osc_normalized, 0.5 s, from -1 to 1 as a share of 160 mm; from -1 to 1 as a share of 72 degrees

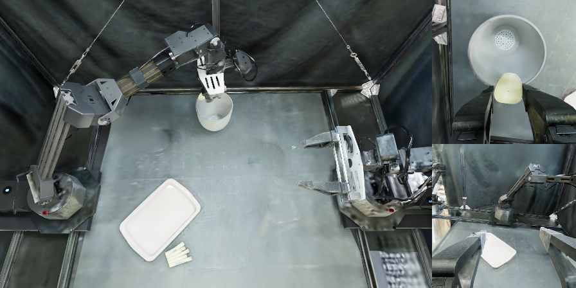R -6 -169 329, -4 100 5, 99 4 11, 65. L 286 28 169, -1 3 -100, -97 -22 0, 33. Camera -191 1 821, 43 0 -90, -1 -100 0

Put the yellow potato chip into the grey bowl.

[0.000, 0.000, 0.000, 0.000, 0.000, 0.000, -0.98, 0.010, -0.073, -0.001, 0.001, 0.002, 0.042, 0.19]
